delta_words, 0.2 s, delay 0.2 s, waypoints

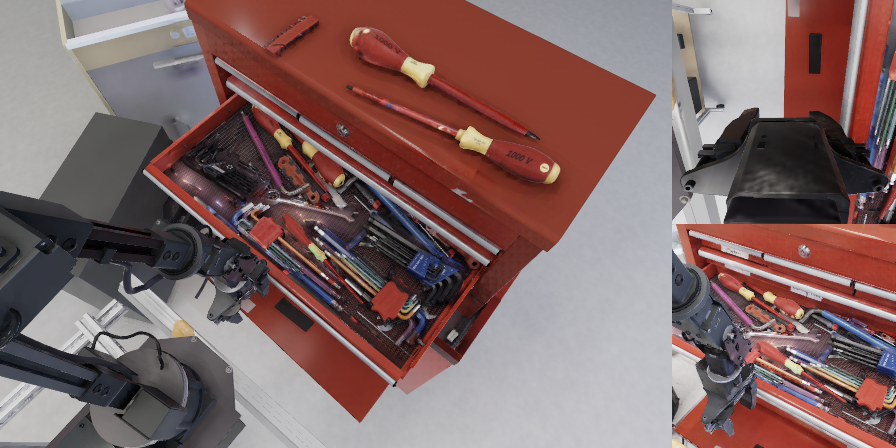R -123 573 173, 0 100 1, 65 -1 76, 38. Camera 698, 0 89 45, 100 0 0

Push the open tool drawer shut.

R down 12 near 2 tipnear 1 tipleft 1 open 1
